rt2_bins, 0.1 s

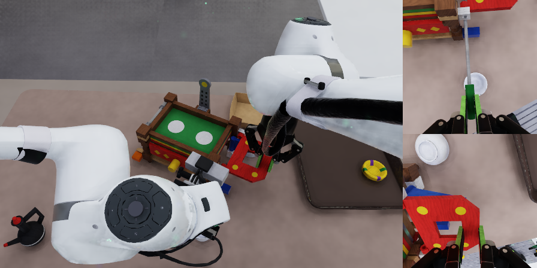R 428 -194 117, -23 11 -97, -43 -90 0, 25. L 277 -26 119, 35 -14 -92, -42 -91 -2, 14. Camera 12 -52 743, 63 2 -78, 3 -100 0

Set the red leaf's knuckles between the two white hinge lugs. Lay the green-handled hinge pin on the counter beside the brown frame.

0 128 128 128 128 128 128 254 135 124 128 128 128 128 254
